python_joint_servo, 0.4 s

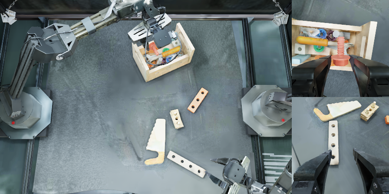R joints 71 11 36 -55 71 134, -211 -215 92, 41 69 -60, 86 -51 1, 39. L joints 30 40 -40 -16 90 89, 224 -23 141, -25 -13 -96, -51 86 1, 32. Camera -241 5 1034, 29 0 -96, -1 -100 0
right.servo_j([1.247, 0.184, 0.635, -0.964, 1.232, 2.342])
right.gripper.move(0.039)
left.servo_j([0.522, 0.701, -0.695, -0.276, 1.573, 1.551])
left.gripper.move(0.032)

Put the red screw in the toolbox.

right.gripper.move(0.040)
left.servo_j([0.543, 0.781, -0.667, -0.297, 1.488, 1.698])
left.gripper.move(0.000)
